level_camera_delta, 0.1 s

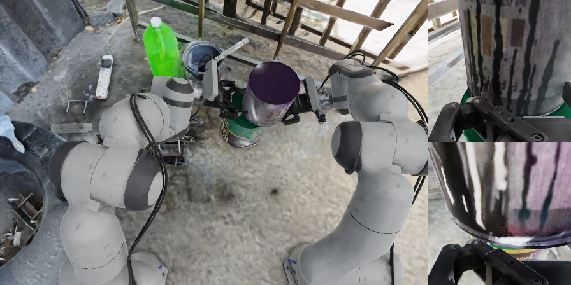R 226 977 543, -96 28 -6, -6 1 100, 88. L 125 900 530, 95 32 3, 3 0 -100, 87. Camera 1124, 1 93 38, 100 -1 0

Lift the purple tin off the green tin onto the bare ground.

R502497491501501497500 L487474499501498503499
